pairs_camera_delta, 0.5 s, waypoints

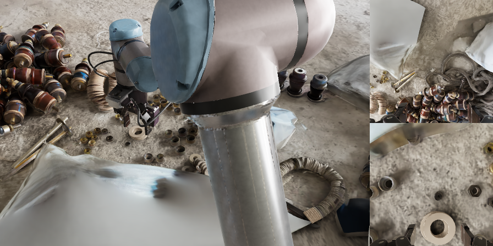R -137 13 999, 0 74 68, -88 -31 34, 67. L -490 -20 463, -13 34 93, -95 22 -21, 88. Camera 714, 0 -74 -68

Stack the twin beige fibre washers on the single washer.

R: position x=+1 y=+11 z=+10 rotation rx=-0.2 ry=+0.2 rz=+0.1 grip=+1
